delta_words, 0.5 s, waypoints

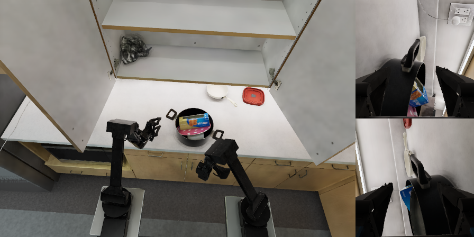R 241 1058 515, 45 26 86, -12 97 -22, 65. L -90 1062 676, 44 27 86, 11 -96 24, 65. Camera 1183, 2 83 55, 100 -2 0

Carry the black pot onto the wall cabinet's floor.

R right 32 down 23 away 46 tipaway 11 tipright 6 open 1 L right 36 down 24 away 54 tipaway 11 tipright 6 open 1
